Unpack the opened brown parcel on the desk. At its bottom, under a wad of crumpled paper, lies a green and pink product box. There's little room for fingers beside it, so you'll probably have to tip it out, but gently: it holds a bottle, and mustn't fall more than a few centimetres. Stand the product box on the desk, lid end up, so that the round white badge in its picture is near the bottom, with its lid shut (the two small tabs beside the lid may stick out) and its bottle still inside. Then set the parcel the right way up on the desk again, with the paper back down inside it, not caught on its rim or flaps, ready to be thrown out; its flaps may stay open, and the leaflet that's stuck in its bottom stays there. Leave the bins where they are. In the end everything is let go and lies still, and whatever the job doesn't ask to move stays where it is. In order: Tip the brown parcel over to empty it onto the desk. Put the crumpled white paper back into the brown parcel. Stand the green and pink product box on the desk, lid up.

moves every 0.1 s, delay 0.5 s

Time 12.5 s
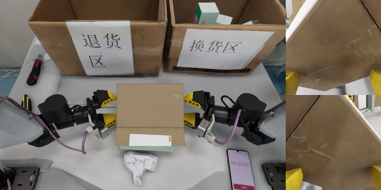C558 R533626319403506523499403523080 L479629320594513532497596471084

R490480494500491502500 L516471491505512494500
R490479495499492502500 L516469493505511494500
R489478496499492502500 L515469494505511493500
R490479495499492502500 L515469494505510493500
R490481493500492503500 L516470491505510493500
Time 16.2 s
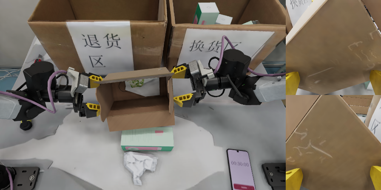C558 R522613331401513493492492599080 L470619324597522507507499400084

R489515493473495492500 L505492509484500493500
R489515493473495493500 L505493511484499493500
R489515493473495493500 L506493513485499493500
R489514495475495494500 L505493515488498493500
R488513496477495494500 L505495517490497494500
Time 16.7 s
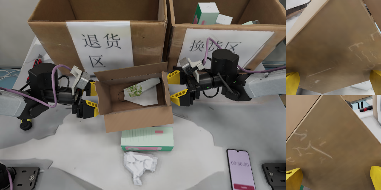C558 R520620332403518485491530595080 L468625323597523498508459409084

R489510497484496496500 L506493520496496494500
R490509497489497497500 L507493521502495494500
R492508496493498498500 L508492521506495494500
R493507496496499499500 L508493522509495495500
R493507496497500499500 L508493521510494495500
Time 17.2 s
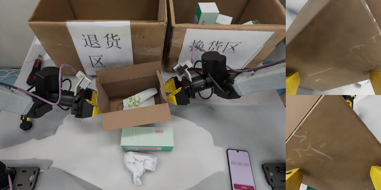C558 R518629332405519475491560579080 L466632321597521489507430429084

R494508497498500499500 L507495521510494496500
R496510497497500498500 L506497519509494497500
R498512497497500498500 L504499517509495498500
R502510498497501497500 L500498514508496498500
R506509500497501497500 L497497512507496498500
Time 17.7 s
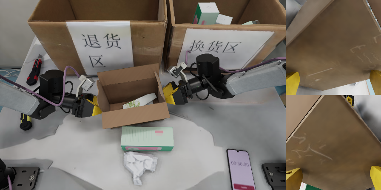C558 R518634332406519471491569572080 L466636321597519486506422438084

R513506500497501496500 L490496509506497499500
R521505500497501495500 L484496505505497501500
R524490501500502497500 L480480507510497500500
R525471503504502499500 L481462509515496498500
R517466502506501502500 L488465509516497497500
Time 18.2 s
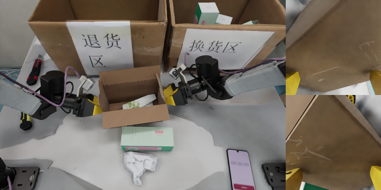C558 R518636332407518469491571570080 L466637322597519487507421439084

R510473500506500502500 L494480507512498498500
R507490496 L497497505506499499500
R507500496 L498500506505498500500
R506500496 L499499507506498499500
R506499497 L499498508506498499500
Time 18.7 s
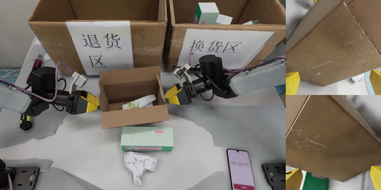C558 R524632334406521472495570571080 L460629324598519491508425434084

R505498497 L499498507506498499500
R504496498 L499498506505498499500
R503495499 L500499505504498500500
R501496500 L500500504
L500501503
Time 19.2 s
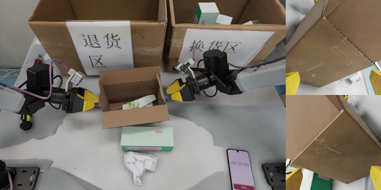C558 R524631333406521472494569572080 L459628323598519490508426433084

L500501502
hold
hold
hold
hold
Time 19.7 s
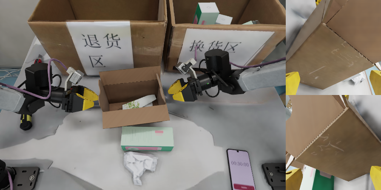C558 R525629333406522472494569572080 L459628325598519492508429430084

hold
R500501498502500501500 L500506487504504504500
R501502496505501501500 L500513475509507508500
R502502493507501501500 L501513463513510510500
R501500492509502502500 L503509455516513511500
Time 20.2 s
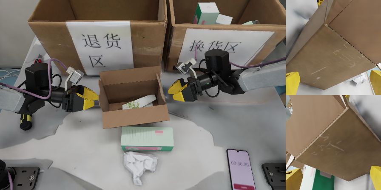C558 R525629333406521472494569572080 L459628325598519493509429430084

R500497493512503503500 L503508452517514512500
R499497492513503503500 L501509453517514513500
R498499489514503502500 L499511453516514513494
R498500488514503502500 L498512454515514514494
R499500488514503502500 L498512456515514514494
R499500488514503502500 L498512457515514515500
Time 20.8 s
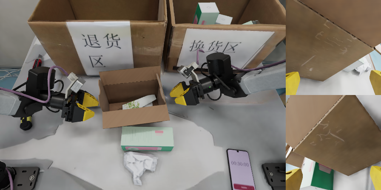C558 R528632330406523473495567574080 L460630314595530487506444418084

R499500489514504503500 L498511460516513515495
R499500489515504503500 L499510463516513515500
R499500489515504503506 L500507467517513514495
R499498490515504503506 L502505471517513514500
R499498490515504503505 L504502474518513513500
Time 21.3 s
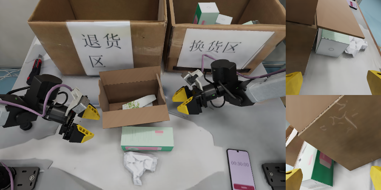C558 R529633324406525477495558582080 L462632298586546478495465407076

R499498490515504503500 L504501476518514512500
R499499490514504503500 L505501479517514513495
R500499490514504503500 L506501482517515513495
R500498491514504503500 L508503485516515514494
R500498491514504503500 L507507486516515515500
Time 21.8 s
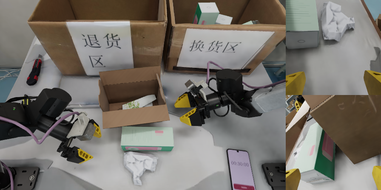C558 R531635318406527481496548588085 L464635284573563474481481404070

R499497491514504503500 L506508487515515516495
R499498491514505503500 L506506488515516515500
R499498491514505503506 L507505490516516515500
R499498491514505503506 L507504490516516515500
R499497493514505503500 L506504490516516516494
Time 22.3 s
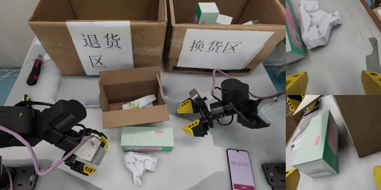C558 R533637311405529486498536593086 L470636275556579475460500408062

R499497493514505504500 L506505491516516516495
R498497494514505504500 L505505492516516516495
R498497494514505504500 L504505493516516516500
R497497495514505503500 L503504493516517516500
R496498495513505503500 L503504494516517516500
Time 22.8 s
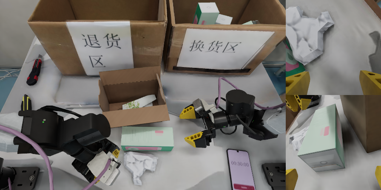C558 R535639304405530491499524597092 L477637270539590482440510420057

R495498497513505503500 L503504494516517517500
R495498498512505503500 L502504495516517517500
R490503500509505502500 L501504495517517517500
R485508500505504500500 L499504496517517517500
R479511502503503500500 L500505497517517517500
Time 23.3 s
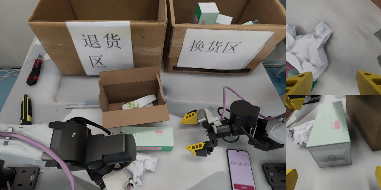C558 R535640299405530496500512599092 L483639267524597493424514436052

R473507505503503501500 L501505498517517517500
R470504507503503502500 L497506500517517518500
R470503506502503502500 L493505502518517519500
R471506505502503502500 L498505501517517516500
R472508504501503501500 L505505499516516512500
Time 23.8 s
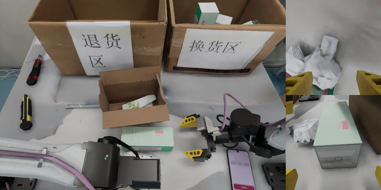C558 R533643296405531500501503600092 L492640264511599510410514460052

R480507503501503500500 L502502499512511509500
R484504503500503501500 L494508503508507508500
R488504503500503501500 L486512507505503509500
R488506503 L484516507504502509500
R488506502 L484519507503500508500
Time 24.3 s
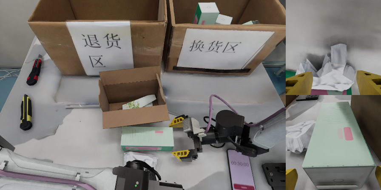C558 R523644297404530500500501600092 L497643263503597526402508480052

R489504502 L485519507503500508500
R490504502 L487517507502499507500
R491504501 L488515507502499506500
R491505502 L488514506502499506500
R490505501 L487514506502499507500
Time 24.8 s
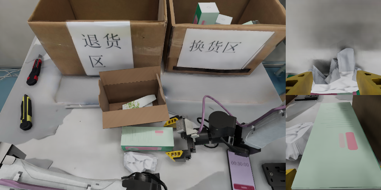C558 R519645297404529500500500600092 L498647262501595532401505489052

R491505502 L488513505502500506500
R492505502 L487511505502500506500
R494505502 L487508504502499506500
R494506501 L489505504502499506500
R495506501 L489504503502499506500
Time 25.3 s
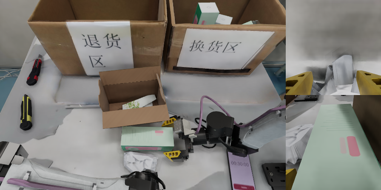C558 R517645297404528500500499600092 L498651264500594533401504489052

R495506501 L489504503502499506500
R496505502 L489503503502499505500
R497501502 L490502503501499505500
R498499502 L492501502501499504500
R499497501 L494501502501499503500
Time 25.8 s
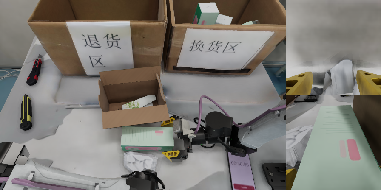C558 R516645297404528500500499600092 L497653264499594533401503489052

R499498500 L496501501
hold
hold
hold
hold
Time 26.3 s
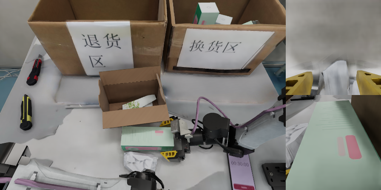C558 R516647297404529502503501600092 L495654265495594534401499489052

hold
hold
R500500499500499500471 L501499500500500500467
R500500500500499500471 L501499500500500500467
R500500500500500500484 L501499500499500500482
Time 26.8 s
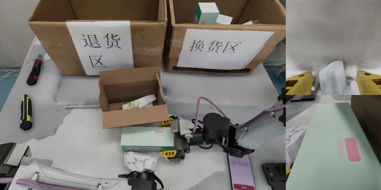C558 R515646297404529502503500600092 L495654265494594535401498488052

R500500500500500500494 L501498500499501500491
R502491497501498500494 L501498500500501500491
R503482495501496501494 L501498499500501500492
R514473496502492497504 L501498499
R525466496502487493500 L501498499
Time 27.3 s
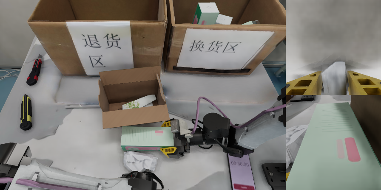C558 R515646297404529502503500600069 L495654265494594535401498488028

R535464503502486493500 L500492497499500500490
R538466510503487494500 L498487494499500501490
R534476509503489495500 L498485493
R537484506502488491500 L498478491495500499490
R538484504502487490500 L499473491492500496490
R537478504504486490500 L499462492489500493490
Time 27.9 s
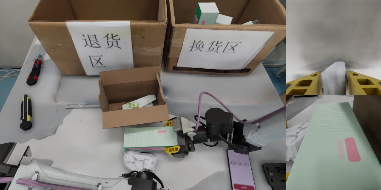C558 R521640298407536497497501600069 L494653265494594535401498488027

R533470505506486491500 L501450493487500490490
R529467502507485490500 L500443498486499489490
R530469498507485488500 L499444501486499489490
R531470496508485486500 L498448502486500490490
R532470496509485485500 L498450501486500490490
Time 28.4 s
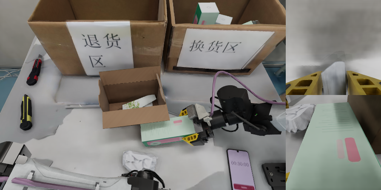C558 R536638306415551491491502600069 L494649264494595532401497488027

R532470499511486483500 L498450500485501490490
R532469502512486482500 L498449501485501489490
R532471503512487481500 L497448502485501488490
R533474503512487480500 L496448504484501487490
R533480502510487479500 L497449506484502486490
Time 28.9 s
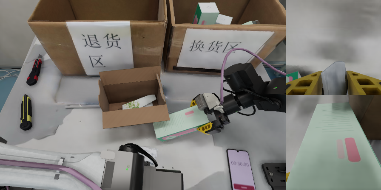C558 R544630310425565487479495598069 L494632266503598519401506485027

R534485502509488477500 L497451509484503485490
R534487502509488476500 L498455512484503485490
R534487502509489476500 L498458515484503485490
R534486503510489476500 L497461518484504484490
R533486502510488476500 L496463519484504484490
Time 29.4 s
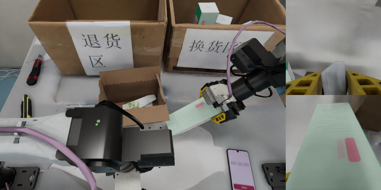C558 R552618315446584492462484591069 L493614272515599503403515480027

R533487502509488475500 L495465520485504483490
R533487502509488475500 L496465521485504483490
R533488503509488475500 L496467521485504482490
R533488503510489475500 L497468522486504482490
R532489504510489474500 L497473522486505482490
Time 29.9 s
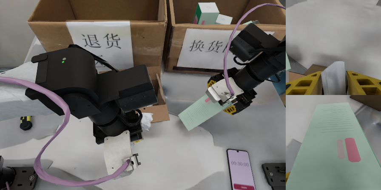C558 R560613320471596501448483584069 L491604283526596487406522474027

R532491504510489473500 L498476522486505482490
R522498504510490478500 L498484522485505483490
R513503503508491483500 L499491520485505485490
R509503501506493488500 L502495512488505488490
R511508498503496490500 L503495507490504489490
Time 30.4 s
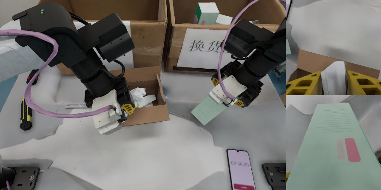C558 R566611324496599513434487574069 L487595298541588475411532466027

R515511496500497491500 L504494503492503490490
R518513493498498491500 L503494503493502491490
R518512493498498491500 L503496505494501493490
R517509493498499492500 L503498504494501494490
R517508493498499493500 L504499503495501495490
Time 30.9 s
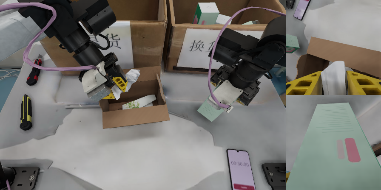C558 R566612326508597523426491567069 L484594309551579466416537462027

R517507493497499493500 L504498503495501495490
R517507492497499492500 L504497504495501494490
R517506492497499493500 L504496503495501494490
R516505493497499493500 L504496501496501495490
R516503493498499493500 L505495498497502495490
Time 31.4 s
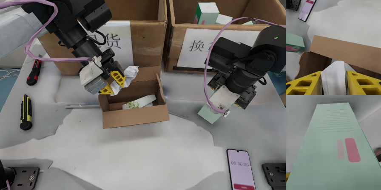C558 R567617325512597522425494566069 L483594313554575462417539459027

R515500493498499494500 L506494496497502495490
R516499493498499494500 L506495496497502495490
R516499493498499493500 L506495496497502495490
R516499493498499493500 L506495496497502495490
R516498493498499494500 L505496497497501496490
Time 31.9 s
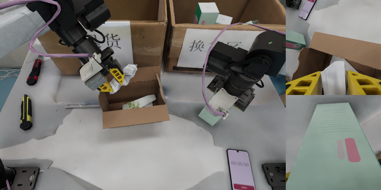C558 R568620325513597521425495566069 L482594315555574462418539458027

R513498494498499495500 L504497498498501497490
R509497496499499497500 L503498500
R505495498 L502499501
R503496499
R501496500
